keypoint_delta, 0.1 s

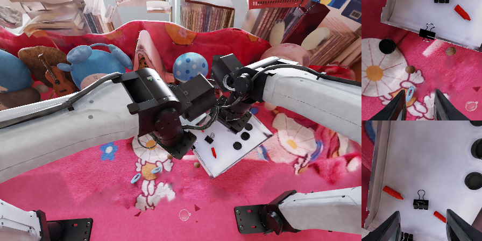R 156 449 253, 1 99 14, 78 8 -62, 50. L 3 413 162, 15 98 12, 76 -3 -65, 32. Camera 547, 3 86 50, 100 -4 0

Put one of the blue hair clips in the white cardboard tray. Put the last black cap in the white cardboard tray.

R458495502495502498499502489 L465497479499502489491503493
